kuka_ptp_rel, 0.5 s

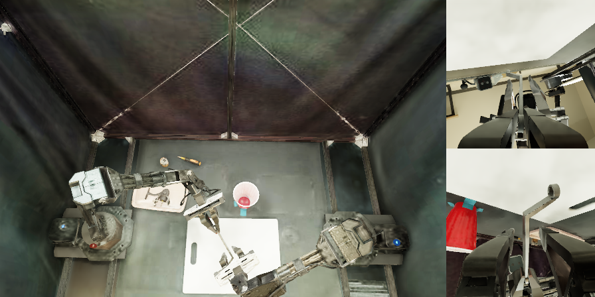R joints 26 26 0 -42 73 -81, -74 -8 105, 60 23 -77, -51 85 -14, 31. L joints 26 12 26 -70 65 -39, -3 39 142, -72 -49 -50, 40 -87 28, 5. Camera -219 12 1239, 44 1 -90, 2 -100 0

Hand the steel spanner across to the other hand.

R: PTP_REL {A1 -0.33, A2 -0.80, A3 1.07, A4 0.10, A5 -0.57, A6 -1.22}
R: GRIP(32.0)
L: PTP_REL {A1 -0.16, A2 -0.22, A3 -0.35, A4 0.15, A5 -0.10, A6 44.92}
L: GRIP(0.0)
